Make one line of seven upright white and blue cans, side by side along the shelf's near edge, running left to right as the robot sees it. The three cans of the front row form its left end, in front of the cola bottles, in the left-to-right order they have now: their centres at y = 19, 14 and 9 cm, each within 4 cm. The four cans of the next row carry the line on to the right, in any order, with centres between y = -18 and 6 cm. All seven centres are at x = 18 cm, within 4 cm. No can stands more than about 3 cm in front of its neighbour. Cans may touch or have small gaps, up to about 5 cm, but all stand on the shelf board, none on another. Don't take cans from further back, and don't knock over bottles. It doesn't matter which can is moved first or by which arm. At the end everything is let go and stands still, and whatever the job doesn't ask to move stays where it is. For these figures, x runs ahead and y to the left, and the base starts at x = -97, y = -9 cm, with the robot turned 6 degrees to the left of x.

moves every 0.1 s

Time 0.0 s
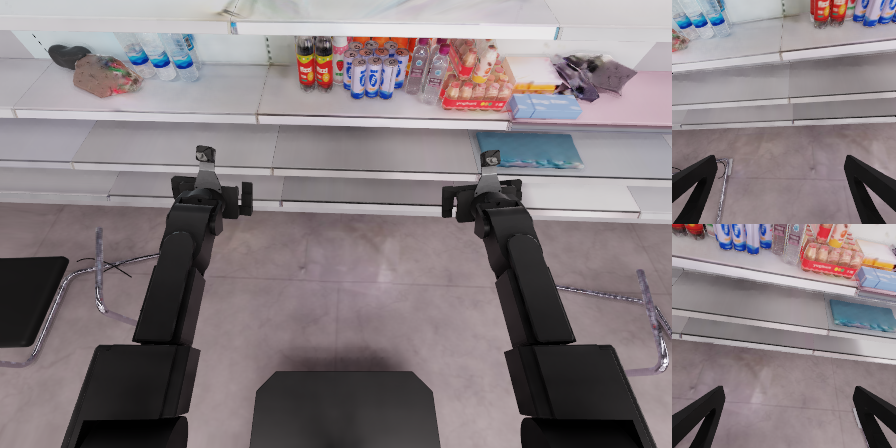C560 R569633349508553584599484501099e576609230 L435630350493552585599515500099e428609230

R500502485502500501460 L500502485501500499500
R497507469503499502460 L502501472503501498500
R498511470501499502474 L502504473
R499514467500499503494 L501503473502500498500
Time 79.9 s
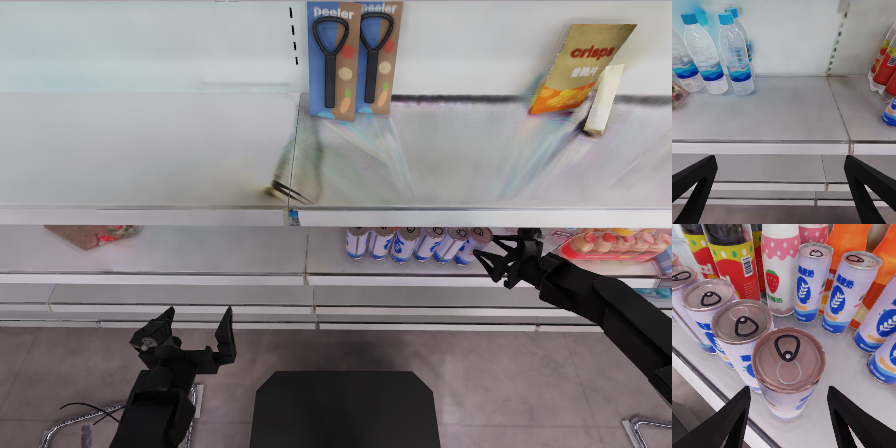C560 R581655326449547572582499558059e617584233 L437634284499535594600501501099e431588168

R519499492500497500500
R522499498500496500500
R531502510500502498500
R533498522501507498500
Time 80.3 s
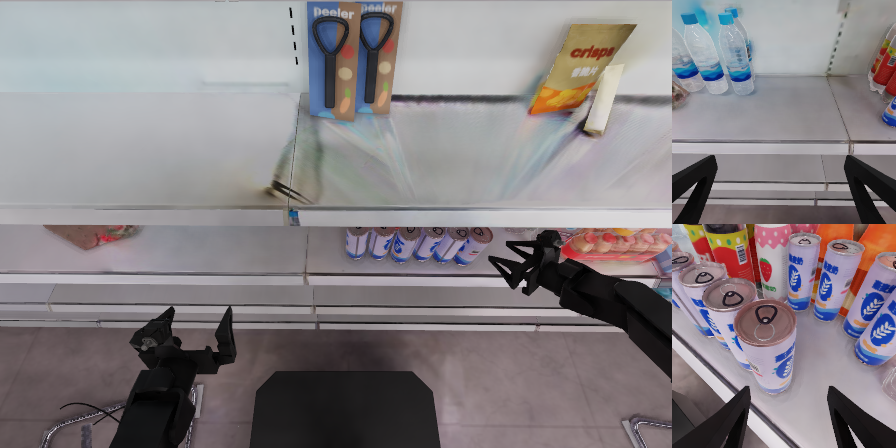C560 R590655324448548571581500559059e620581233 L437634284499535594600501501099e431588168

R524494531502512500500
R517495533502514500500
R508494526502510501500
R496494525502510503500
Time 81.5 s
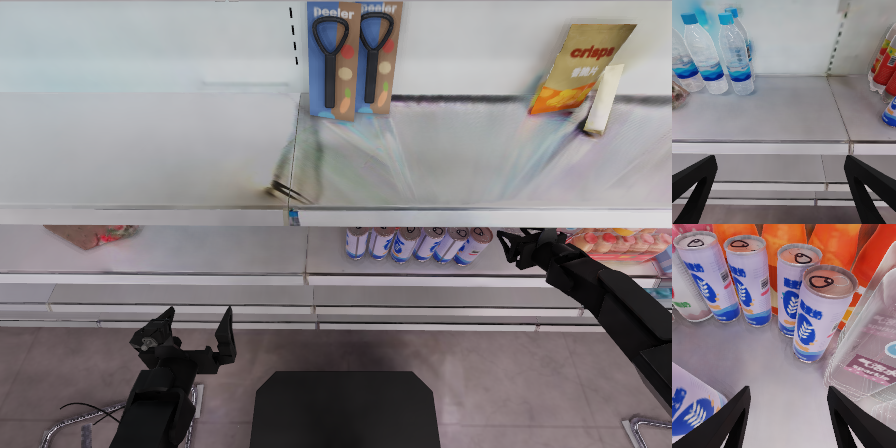C560 R600657338478550584596498526059e613587236 L437634284499535594600501501099e431588168

R493490519503505502500
R493489517503503502500
R491489514504501503500
R493490512503500502500
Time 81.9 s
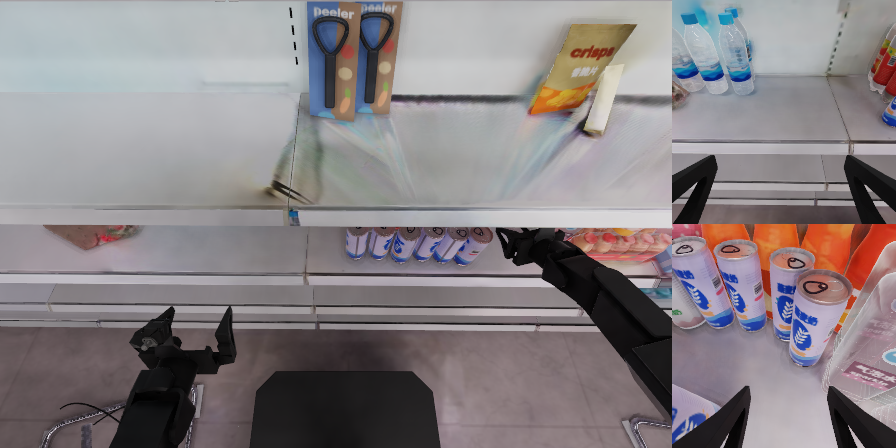C560 R600657340482550585597498523059e612588236 L437634284499535594600501501099e431588168

R493491511503500502500
R493490512503500502500
R493491511503500502500
R495492509
R497496504
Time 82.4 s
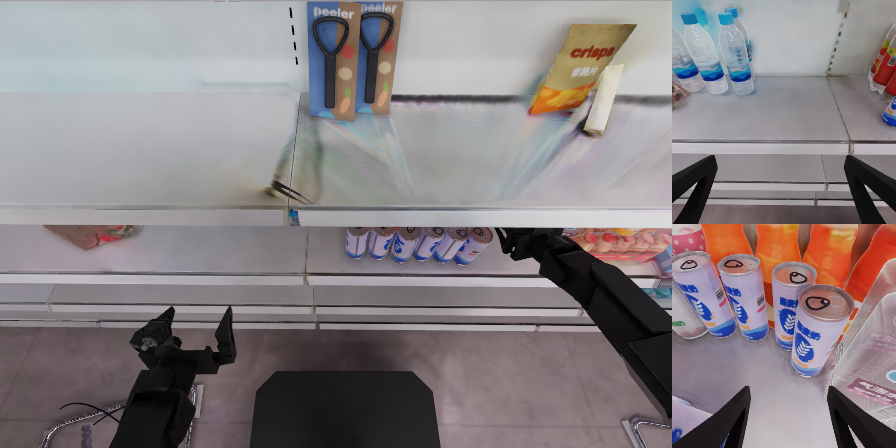C560 R599655342481548586597499522059e611589237 L437634284499535594600501501099e431588168

R499499502
R499499502
hold
hold
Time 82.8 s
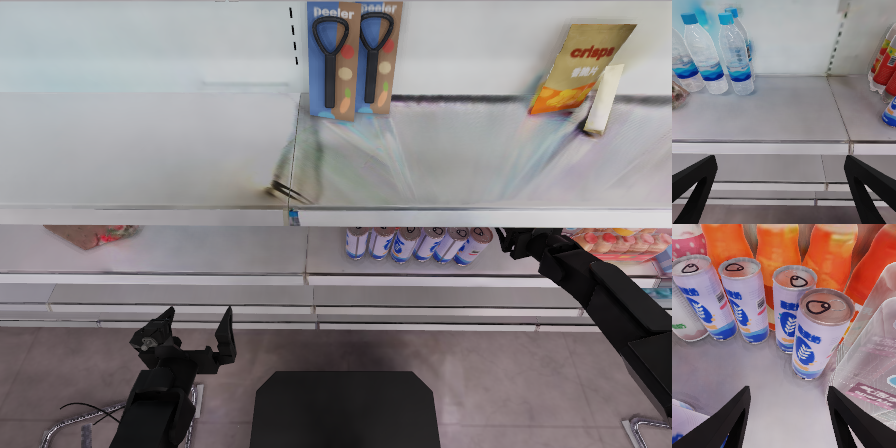C560 R599654343481547586597499522059e611589238 L437634284499535594600501501099e431588168

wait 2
R502501507500506500500
R504500513500511500500
R500498519500513501500
R500498521500515501500
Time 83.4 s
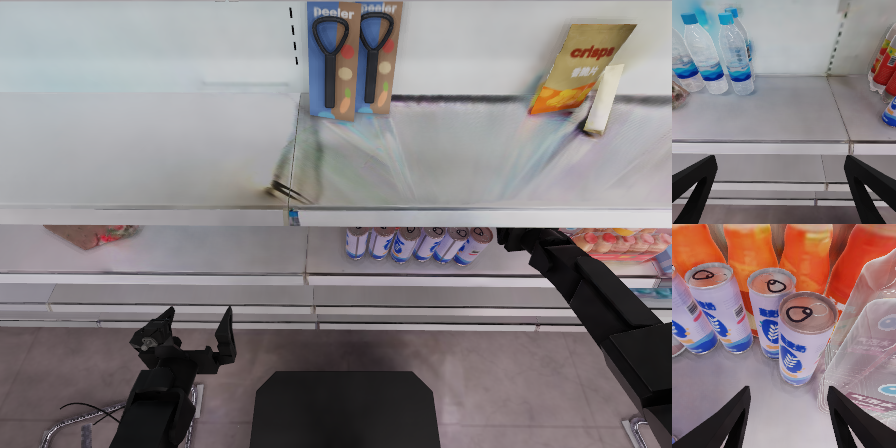C560 R601655348496548588600498506059e606592239 L437634284499535594600501501099e431588168

R500496521501515501500
R500497518501515500500
R501499514500515500500
R501501513500515500500
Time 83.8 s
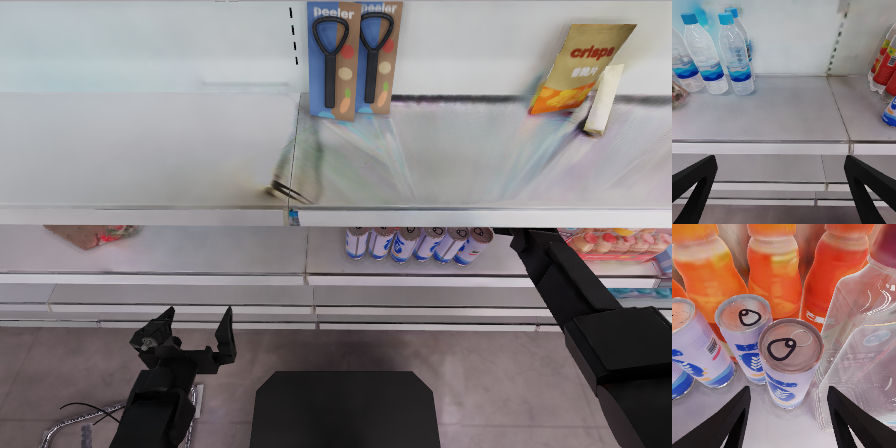C560 R602653355516547587598500482059e598596244 L437634284499535594600501501099e431588168

R500500512500513499500
R500502510500511500500
R503504507499509500500
R504505503498506499500
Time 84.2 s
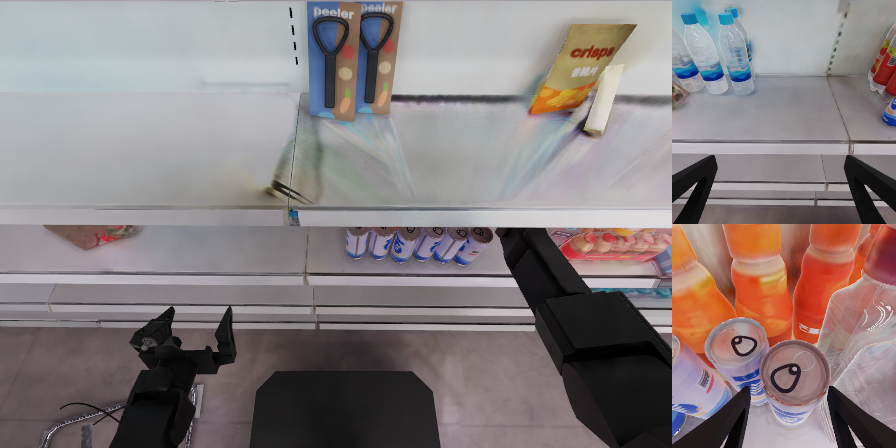C560 R602652360528546584595501468059e591598249 L437634284499535594600501501099e431588168

R504503503499504498500
R505504503499503499500
R505505505499503499500
R505503504499503499500
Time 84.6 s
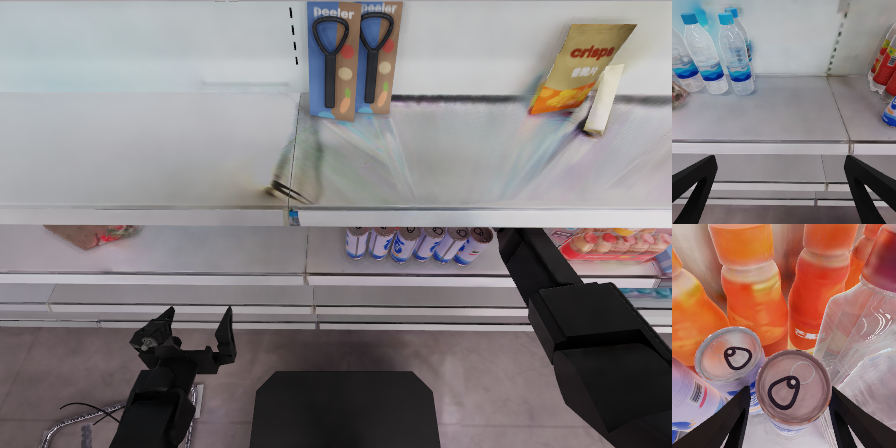C560 R603652362532546583593501464059e589598252 L437634284499535594600501501099e431588168

R503503501
R501503499
R501503499
R501503500
R501503499
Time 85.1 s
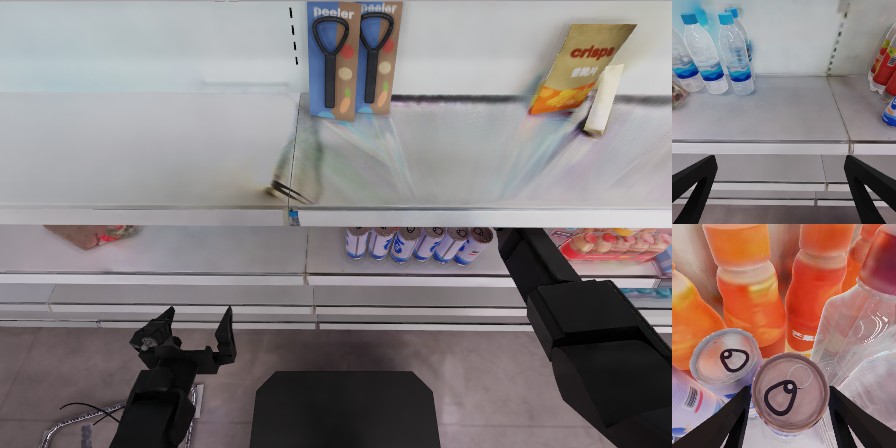C560 R603652362533546582593500462059e589598253 L437634284499535594600501501099e431588168

R500503499
R500502499
R500502499
R500502499500500500471
R500502499500500500471
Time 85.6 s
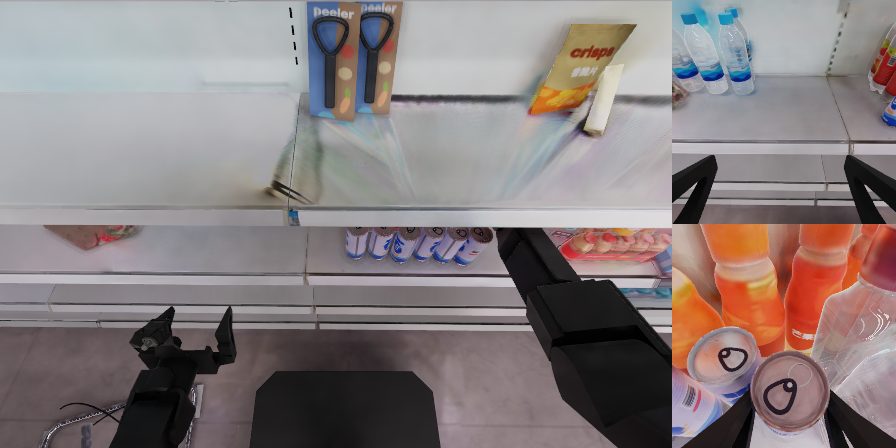C560 R604653362534546582593500462050e589598253 L437634284499535594600501501099e431588168

R500500500500500500481
R500500500500500500481
R500500500500500500481
R499497499
R498494498500498500490
R496494493500493500490
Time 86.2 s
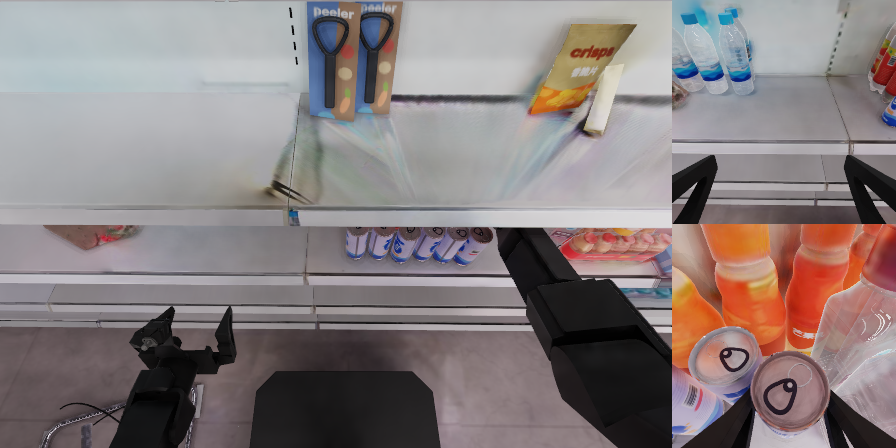C560 R602653362532548582593500463050e589598253 L437634284499535594600501501099e431588168

R496492490501488499490
R498494487502484498490
R502493488502483498490
R504493488501484499490
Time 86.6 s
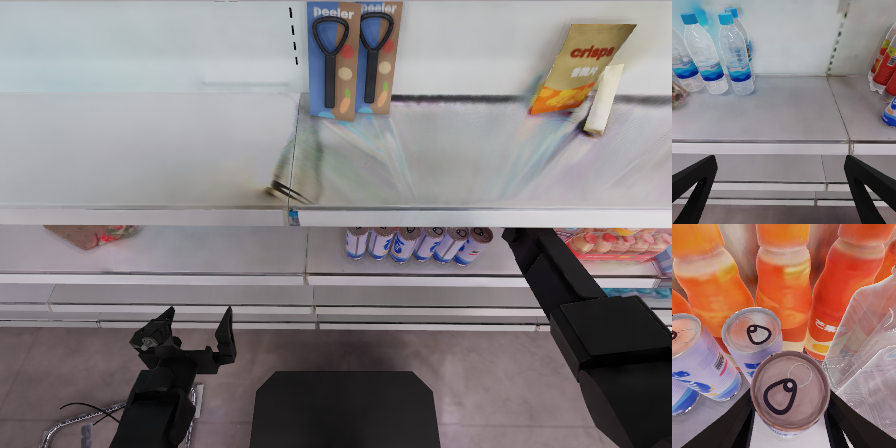C560 R599653359515548586598501482050e595597247 L437634284499535594600501501099e431588168

R504493488502484498490
R502495483502483499490
R501497478500483499490
R503498470500483498490
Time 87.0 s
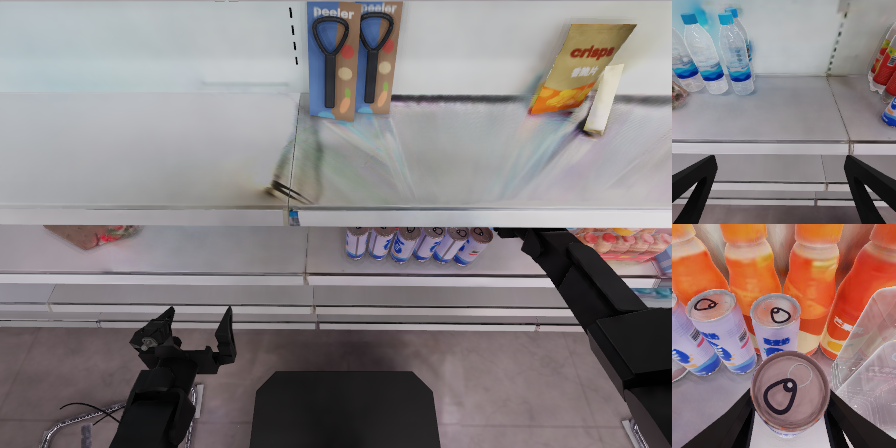C560 R598652352491547588600501509050e605592242 L437634284499535594600501501099e431588168

R503497466501483499490
R502496463501487499490
R500497465500491499490
R496496474501493500490
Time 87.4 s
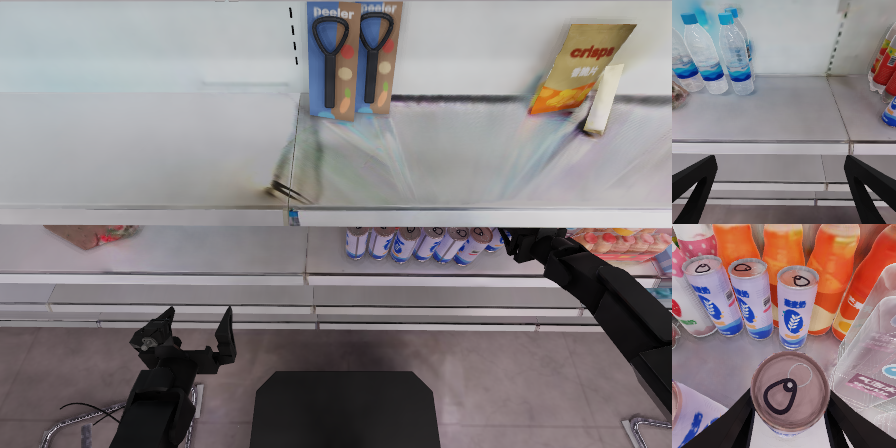C560 R598653339478548585597500525050e613588233 L437634284499535594600501501099e431588168

R494495481502495500490
R494496483501497500490
R493497483501497500490
R495498485
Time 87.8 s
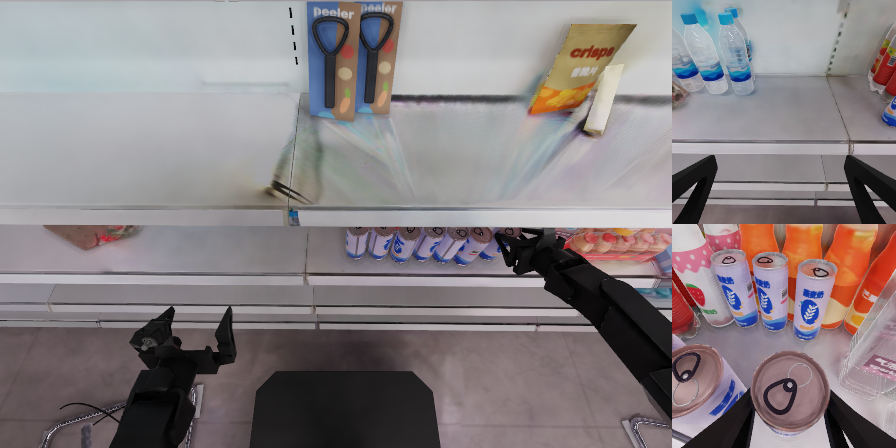C560 R595653333474547584596500529050e614588229 L437634284499535594600501501099e431588168

R497496490
R497497490
R496498490500498499490
R496498490
